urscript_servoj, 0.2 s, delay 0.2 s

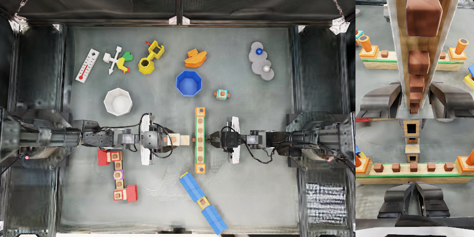R joints 0 12 64 0 -43 0, 2 -103 18, 0 82 -58, 100 -1 -1, 0. L joints 0 11 49 0 -29 -1, -2 17 70, -1 -86 -51, -100 0 3, 31. Camera -8 10 864, 10 -1 -100, 1 -100 1
servoj([-0.0031, 0.2087, 1.1227, 0.0063, -0.7423, 0.0080]) # right
rq_move(255) # right
servoj([0.0029, 0.1871, 0.8538, -0.0001, -0.5116, -0.0234]) # left
rq_move(127) # left

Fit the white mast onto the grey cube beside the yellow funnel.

servoj([0.0035, 0.1898, 0.8559, -0.0072, -0.5033, -0.0240]) # left
rq_move(180) # left
